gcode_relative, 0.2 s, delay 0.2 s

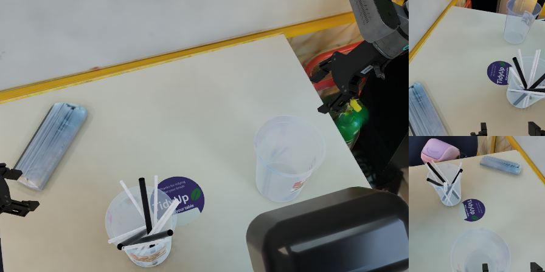R 389 -215 278, 13 51 -85, 97 -23 1, 64. L 379 331 246, 15 -53 -83, -96 -29 1, 64. Camera -37 147 954, 50 -16 -85, -31 -95 0

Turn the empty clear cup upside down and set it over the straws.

T1 G91 G1 X-2.8 Y1.0 Z-0.1 A-0.7 B0.5 C1.1 S64.2
T2 G91 G1 X-2.6 Y0.5 Z-0.2 A0.8 B0.3 C-1.2 S64.2
